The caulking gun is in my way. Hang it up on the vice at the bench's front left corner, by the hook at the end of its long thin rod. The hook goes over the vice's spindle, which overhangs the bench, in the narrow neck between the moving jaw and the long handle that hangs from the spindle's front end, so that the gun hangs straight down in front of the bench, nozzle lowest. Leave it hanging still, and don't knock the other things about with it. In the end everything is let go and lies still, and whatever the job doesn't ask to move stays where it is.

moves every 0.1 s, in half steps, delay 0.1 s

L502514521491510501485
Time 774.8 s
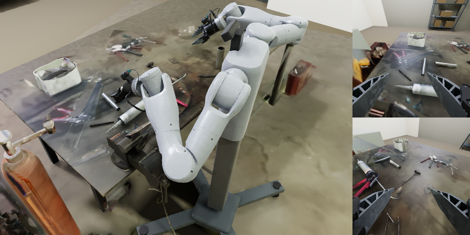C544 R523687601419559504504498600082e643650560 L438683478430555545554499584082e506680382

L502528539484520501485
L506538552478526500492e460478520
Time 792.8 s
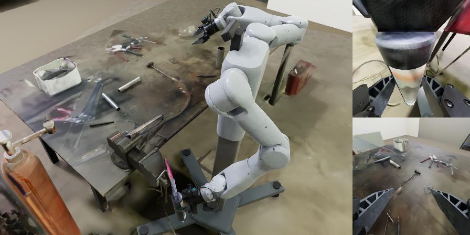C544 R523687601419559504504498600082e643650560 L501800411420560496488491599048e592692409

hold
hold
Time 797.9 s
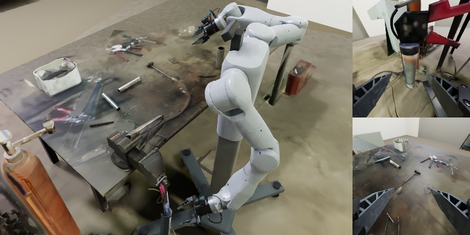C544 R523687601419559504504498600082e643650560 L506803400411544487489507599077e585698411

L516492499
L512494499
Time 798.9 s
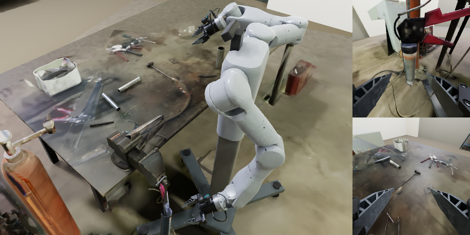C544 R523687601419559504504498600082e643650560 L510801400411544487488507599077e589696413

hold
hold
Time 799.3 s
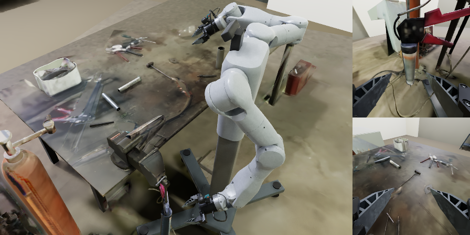C544 R523687601419559504504498600082e643650560 L510801400411544487488507599077e589696413

hold
hold
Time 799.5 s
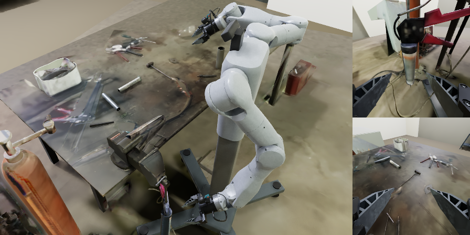C544 R523687601419559504504498600082e643650560 L510801400411544487488507599077e589696413

hold
hold
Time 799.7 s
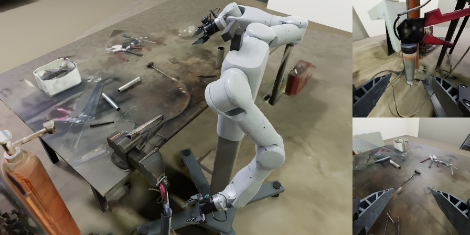C544 R523687601419559504504498600082e643650560 L510801400411544487488507599077e589696413

hold
hold
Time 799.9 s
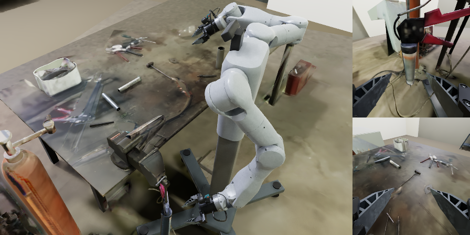C544 R523687601419559504504498600082e643650560 L510801400411544487488507599077e589696413

done
